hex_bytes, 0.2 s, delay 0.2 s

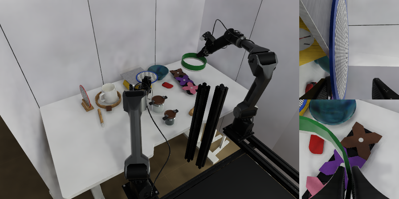R 291 616 1110, -59 71 39, 56 0 83, 6. L -5 755 1034, 25 7 97, 3 -100 7, 43. Camera 848, 0 66 75, 100 0 0

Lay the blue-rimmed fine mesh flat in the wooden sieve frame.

800800800800800800FFF807806802800800800949
